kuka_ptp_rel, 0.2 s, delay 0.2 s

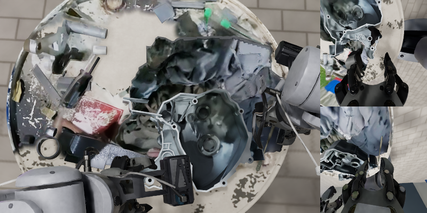R joints 39 -47 -45 -107 74 56 25, 391 -208 89, 4 4 -100, -35 -94 -5, 34. L joints 38 -53 -31 -133 36 -8 -86, 282 27 117, 20 -38 -90, -98 -11 -17, 59. Camera 229 -1 805, 27 0 -96, -2 -100 0

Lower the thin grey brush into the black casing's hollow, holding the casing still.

R: PTP_REL {A1 -0.28, A2 -0.11, A3 0.12, A4 0.13, A5 -0.32, A6 -0.19, A7 0.34}
L: PTP_REL {A1 0.01, A2 -0.03, A3 0.18, A4 0.09, A5 0.09, A6 0.00, A7 0.11}
L: GRIP(58.0)
